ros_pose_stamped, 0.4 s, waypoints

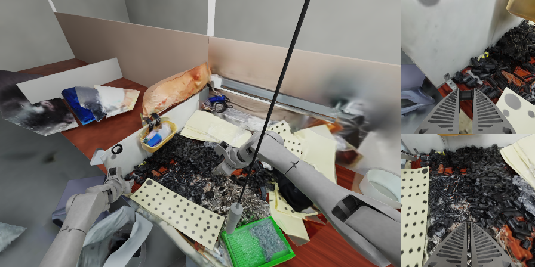R 553 -48 136, 30 39 -87, 78 -63 -1, 5. L 548 411 43, 65 12 -75, 18 -98 1, 29. Base. Camera 61 27 826, 75 -1 -66, 0 -100 1
right_pose: {position: {x: 0.5526, y: -0.0483, z: 0.1356}, orientation: {x: -0.874, y: -0.414, z: -0.228, w: 0.115}}
right_gripper: {position: 0.0047}
left_pose: {position: {x: 0.5478, y: 0.4112, z: 0.0428}, orientation: {x: -0.932, y: -0.087, z: -0.350, w: 0.030}}
left_gripper: {position: 0.0288}
base: {forward: 0.0000, left: 0.0000, turn_left: 0.000}

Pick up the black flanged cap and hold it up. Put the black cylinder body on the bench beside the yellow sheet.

right_pose: {position: {x: 0.5160, y: -0.0042, z: 0.1465}, orientation: {x: -0.816, y: -0.518, z: -0.214, w: 0.142}}
right_gripper: {position: 0.0000}
left_pose: {position: {x: 0.5504, y: 0.4294, z: 0.0208}, orientation: {x: -0.932, y: -0.087, z: -0.350, w: 0.030}}
left_gripper: {position: 0.0176}
base: {forward: -0.0004, left: 0.0002, turn_left: 0.001}
